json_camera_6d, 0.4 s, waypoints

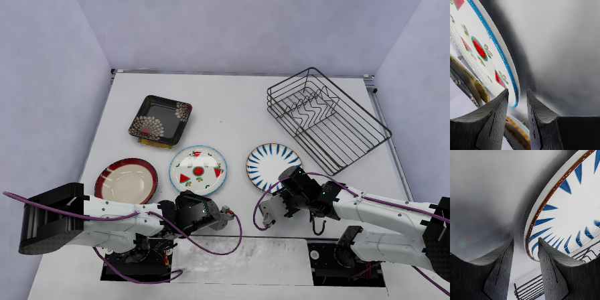R 219 138 888, -23 12 97, -44 -90 0, 28. L -116 150 880, 17 -24 96, -19 94 27, 21. Camera 851, 0 -52 -85
{"right": {"position": [0.219, 0.138, 0.888], "rotation": [-0.869, 0.423, -0.257, -0.438, -0.899, 0.003], "gripper": 0.028}, "left": {"position": [-0.116, 0.150, 0.880], "rotation": [0.968, 0.226, -0.112, -0.189, 0.945, 0.268], "gripper": 0.021}}

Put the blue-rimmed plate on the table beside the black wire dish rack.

{"right": {"position": [0.223, 0.132, 0.864], "rotation": [-0.864, 0.420, -0.276, -0.424, -0.904, -0.048], "gripper": 0.035}, "left": {"position": [-0.119, 0.155, 0.861], "rotation": [0.945, 0.286, -0.158, -0.238, 0.935, 0.264], "gripper": 0.030}}
